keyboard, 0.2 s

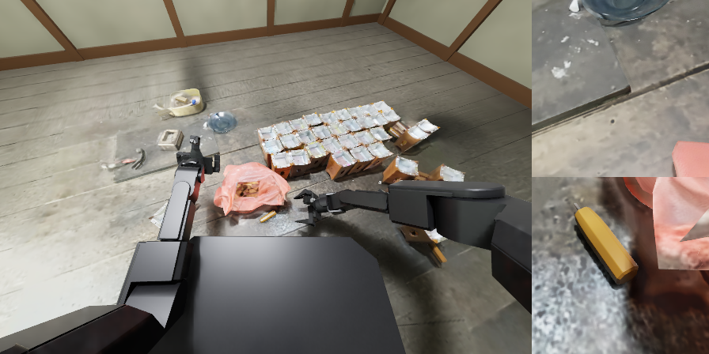R 142 667 223, -80 60 5, 2 -5 100, 99. L -245 511 389, -9 52 85, 99 15 2, 99. Base. Camera 769, 1 87 50, 100 -1 0

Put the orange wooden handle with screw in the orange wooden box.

R> a8 f7 q3
